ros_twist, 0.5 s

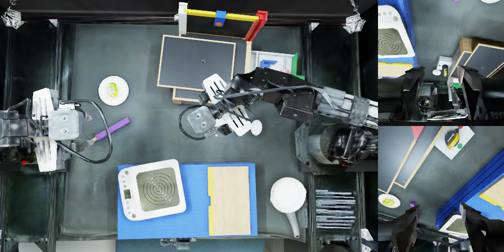R 71 -69 197, -19 32 -93, -84 -55 -2, 64. L 28 215 295, 6 -49 -87, 99 12 0, 45. Camera -4 5 848, 8 -2 -100, 0 -100 2

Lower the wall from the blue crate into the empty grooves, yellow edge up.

right_twist: {linear: {x: -0.125, y: -0.005, z: -0.022}, angular: {x: -0.13, y: -0.05, z: 0.33}}
right_gripper: {position: 0.064}
left_twist: {linear: {x: 0.000, y: 0.000, z: 0.000}, angular: {x: 0.00, y: 0.00, z: 0.00}}
left_gripper: {position: 0.046}
